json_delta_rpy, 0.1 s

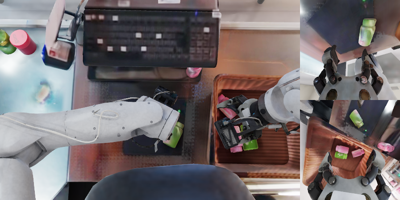R 304 -220 209, -9 39 -92, 93 35 6, 109. L 307 -13 91, 1 -2 -100, -50 -87 1, 73. Camera 193 7 958, 24 -1 -97, -4 -100 0

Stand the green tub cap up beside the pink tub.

{"right": {"position": {"x": -5.5, "y": -20.4, "z": -17.4}, "rotation": {"roll": 1.9, "pitch": 1.4, "yaw": -2.6}}, "left": {"position": {"x": -1.7, "y": -11.8, "z": -2.8}, "rotation": {"roll": 0.6, "pitch": 1.2, "yaw": -0.1}, "grip": 0.62}}
